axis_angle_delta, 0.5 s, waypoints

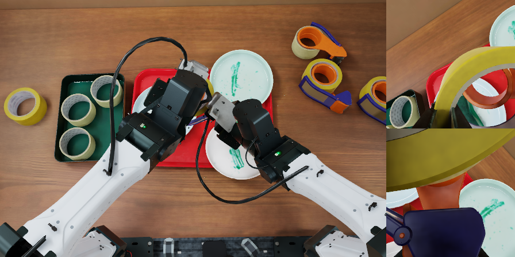R 329 -30 143, 69 37 -62, 68 -63 37, 39. L 353 87 240, 78 1 -63, -32 -85 -41, 11. Camera 27 36 890, 33 1 -94, 0 -100 -2

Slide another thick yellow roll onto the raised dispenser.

right position: 0.0 0.0 0.0; gripper: 0.0
left position: 0.6 -0.5 -1.6; rotation: -0.86 -0.16 -0.49 2.1; gripper: 0.0
